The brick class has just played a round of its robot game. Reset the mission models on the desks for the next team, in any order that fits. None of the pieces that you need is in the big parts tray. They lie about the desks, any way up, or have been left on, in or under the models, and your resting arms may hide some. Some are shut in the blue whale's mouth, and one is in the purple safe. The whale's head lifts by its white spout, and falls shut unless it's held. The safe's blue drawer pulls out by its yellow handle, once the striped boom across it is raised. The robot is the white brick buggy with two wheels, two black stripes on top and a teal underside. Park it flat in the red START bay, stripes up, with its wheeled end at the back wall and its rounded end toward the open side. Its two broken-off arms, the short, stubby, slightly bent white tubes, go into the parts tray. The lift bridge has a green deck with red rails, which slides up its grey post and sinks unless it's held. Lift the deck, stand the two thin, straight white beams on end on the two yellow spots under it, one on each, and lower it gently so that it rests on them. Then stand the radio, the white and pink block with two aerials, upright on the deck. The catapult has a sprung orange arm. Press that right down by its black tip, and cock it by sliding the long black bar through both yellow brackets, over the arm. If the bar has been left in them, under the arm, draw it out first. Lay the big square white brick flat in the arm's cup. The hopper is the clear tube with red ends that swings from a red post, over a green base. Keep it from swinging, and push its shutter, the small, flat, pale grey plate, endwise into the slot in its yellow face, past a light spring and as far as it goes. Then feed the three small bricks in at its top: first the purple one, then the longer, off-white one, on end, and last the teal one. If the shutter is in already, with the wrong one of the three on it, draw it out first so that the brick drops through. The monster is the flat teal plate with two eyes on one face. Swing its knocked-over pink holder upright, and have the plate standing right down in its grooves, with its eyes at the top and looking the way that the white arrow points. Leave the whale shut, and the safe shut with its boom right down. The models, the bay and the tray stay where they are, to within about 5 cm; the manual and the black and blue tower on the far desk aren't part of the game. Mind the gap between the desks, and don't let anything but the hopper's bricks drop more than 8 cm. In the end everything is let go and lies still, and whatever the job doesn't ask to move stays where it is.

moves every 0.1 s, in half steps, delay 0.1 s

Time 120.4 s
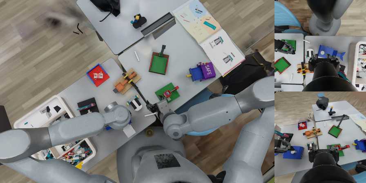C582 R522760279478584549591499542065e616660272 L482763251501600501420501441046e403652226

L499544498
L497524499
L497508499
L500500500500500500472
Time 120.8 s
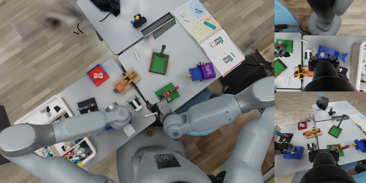C582 R522760279478584549591499542065e616660272 L482770251500600501420501440046e404655229

L500500500500500500472
L500500500500500500481
L503500501500500500493
L503500501500500500493
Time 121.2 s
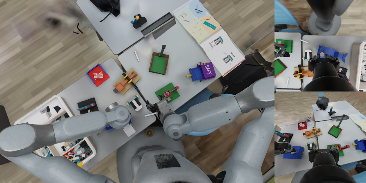C582 R522760279478584549591499542065e616660272 L482770251500600500420500440026e403655228

L501500502500500500493
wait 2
L498496501502500495490
L496494500504500489490
L495490498506500489490
L495490498506500489490
Re495488503 L489488496508500483490
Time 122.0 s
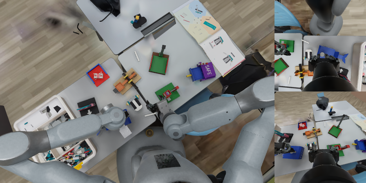C582 R522760279478584549591499542065e616660272 L481769250507600503420507440026e399655219

Re495486503 L487484495510500478490
L481482493512498473490
L476480491514498467490
R481508482500484500500 L473480490515498467490
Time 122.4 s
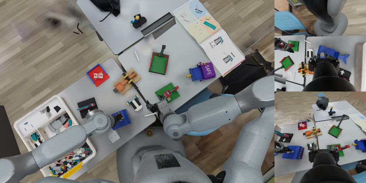C582 R522760279478584549591499542065e615658272 L478766249524597509423525442026e392658196

R460514466500470500500 L473482490514498467490
R457516458499466498492 L472484491514498467490
R457516458499466498492 L469486490513498466490
R456516461499468498489 L469490490513498466490
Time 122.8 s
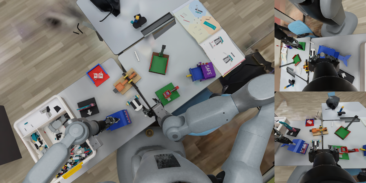C582 R514763272468584543580500560062e611658274 L472763247547586519432549446026e392665163

R455516459498468496493e476514509 L469492490514498467490
R453516460499466498492e477516508 L469494490514496467490
R450516459498466501494 L467496491513496466490
R455518459499466498492 L472498491510498469490e489446523
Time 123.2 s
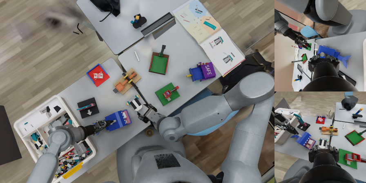C582 R504766263459585533563499578051e606660276 L466761244567569527447570452026e397667147

R456518461498466496494 L472500493509500476490
R460516466499470498492 L480502494506500484490
R467512476500476500494e482518504 L486502498502500490490
R474512477499480498500e490522502 L490500498502500495490
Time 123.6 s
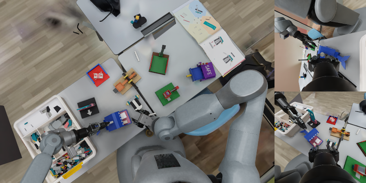C582 R495769255454586522542499591042e598660278 L462761243577556531459580456026e395659152

R483506486500490500500 L493500499
R483504488500492500495 L496500500
R484504485498490501495
R483504488498490501500
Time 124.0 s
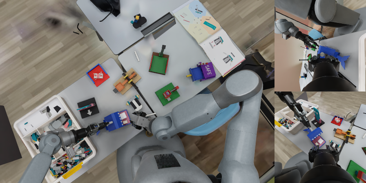C582 R492770252453586518535499594039e596662278 L462761242578554531461581457026e394658154

R488504492499492498500e502520499
R490504492500492500500e504524498
R490502492501494502500
R492502493500496500500
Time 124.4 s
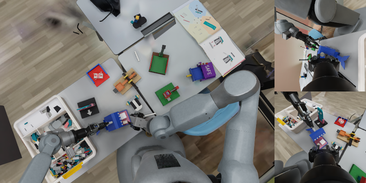C582 R489771250452586514528500596035e596665278 L461761242578554531461581457026e394658154

R491504491499494498500
R492504493e502516499
R495500498e506516499
hold
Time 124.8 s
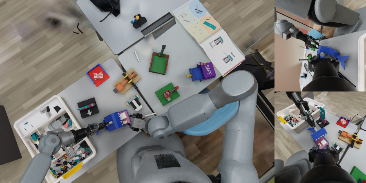C582 R487772249452587513525500597035e595666279 L461761242578554531461581457026e395658154

hold
hold
R496504506501482502500
R492510512501466502500
R498514525501466497500
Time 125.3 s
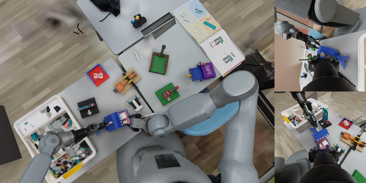C582 R486772248449586507515500599035e595665278 L461761242578555531461581457026e395658154

R498514525501466497500
R496512524502464499505
R496514524502464499505
R496512524502468499506
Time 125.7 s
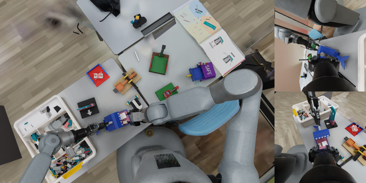C582 R485775251450586493487501599038e593658279 L461761242578555531461581457026e395658154

R497512521502474499500
R497508517502478499500
R499506512502488499500e503510501
R499504512502488499500e507516501
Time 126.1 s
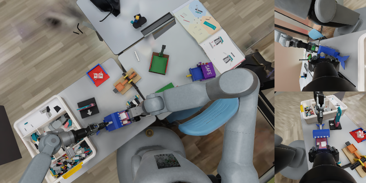C582 R484776254452586485469500595042e589655279 L461761242578555531461581457026e395658154

R497506503498484501500
R493506510501482502500
R497508508500482500500
R500504509500492500500e500512500
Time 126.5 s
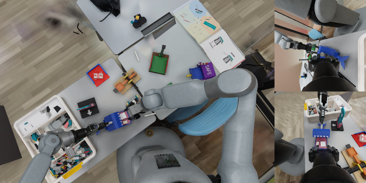C582 R484777254453586480459500591042e588657279 L461761242578555531461581457026e395658154

R500500509e511514499
hold
R498500496
hold
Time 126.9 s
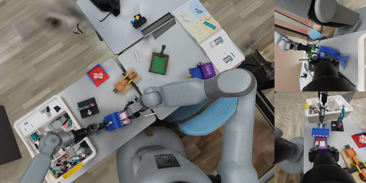C582 R483778256454586478456499590042e589658279 L461761242578555531461581457026e395658154

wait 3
R492516493
R484532490
R484536490
R488530492501500497500e497548499
R489524494e504548498
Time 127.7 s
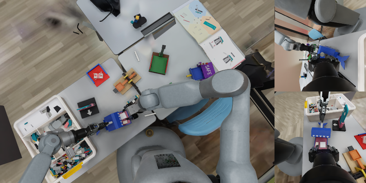C582 R481783254455587478456499590042e586663280 L461761242578555531461581457026e395658154

R485518491
R493512499
R496504500
R499500503500500500460
